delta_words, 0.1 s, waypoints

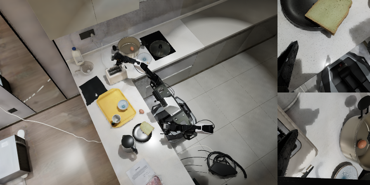R -234 1631 1276, -45 71 55, 23 -50 83, 99. L 218 1730 533, -79 59 16, 9 -15 98, 95. Camera 1865, 0 88 47, 100 0 0

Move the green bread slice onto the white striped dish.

R right 11 up 17 near 53 tipaway 2 ccw 5 tipright 1 open 1 L right 29 up 2 near 23 ccw 3 tipleft 1 open 5
